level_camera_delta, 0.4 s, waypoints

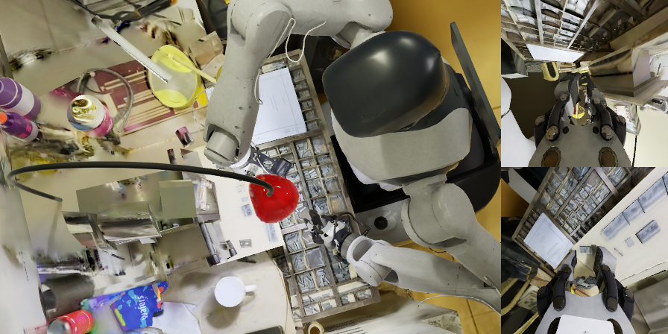R 6 1663 261, 26 96 -10, -48 4 -88, 33. L 164 1743 129, -64 59 49, -69 -16 -71, 11. Camera 1805, 0 99 16, 100 0 0

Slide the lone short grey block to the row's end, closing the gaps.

R500508501501499500501 L500500500500500500499
